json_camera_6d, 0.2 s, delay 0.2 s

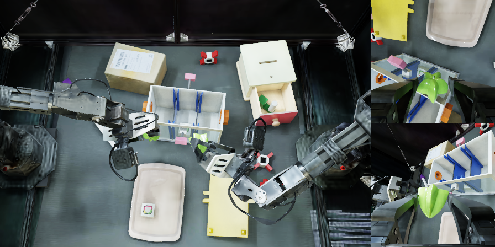R 39 47 879, -57 -53 63, 65 17 74, 46. L -97 33 969, 42 33 85, -91 23 36, 47. Camera 1066, 0 -37 -93
{"right": {"position": [0.039, 0.047, 0.879], "rotation": [0.502, -0.829, -0.248, 0.650, 0.173, 0.740], "gripper": 0.046}, "left": {"position": [-0.097, 0.033, 0.969], "rotation": [0.073, 0.916, -0.395, -0.906, 0.226, 0.357], "gripper": 0.047}}

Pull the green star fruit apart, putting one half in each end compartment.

{"right": {"position": [0.058, -0.009, 0.890], "rotation": [0.837, -0.548, -0.009, 0.532, 0.809, 0.250], "gripper": 0.000}, "left": {"position": [-0.080, -0.042, 0.939], "rotation": [0.664, 0.421, -0.618, -0.562, 0.826, -0.042], "gripper": 0.004}}
